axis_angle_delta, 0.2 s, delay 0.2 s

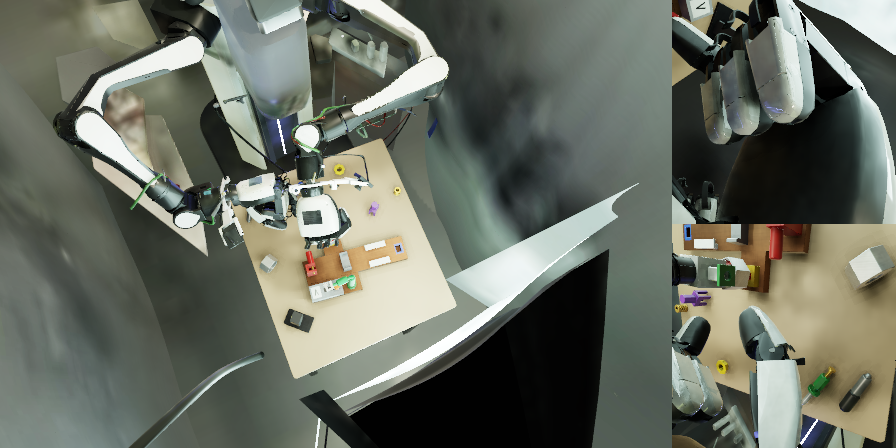R 359 -86 137, 11 51 -86, 11 -86 -50, 25, tips 43 99 65, 46 48 71, 22 75 5, 35 74 -9, 46 75 -28. L 412 -8 145, -8 -21 -97, 94 -34 0, 24, tips 39 -99 72, 39 -48 73, 22 -73 14, 36 -74 -2, 51 -73 -16. Camera 766 -135 1452, -26 10 -96, 37 93 0

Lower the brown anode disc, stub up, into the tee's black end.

right position: 0.0 0.0 0.0; gripper: 3.0; thumb: 0.0 -0.1 0.0; index: 0.0 0.0 0.0
left position: -0.4 1.6 2.2; rotation: -0.85 -0.51 0.11 3.0; gripper: 3.1; thumb: 0.0 0.0 0.0; index: 0.0 0.0 0.0
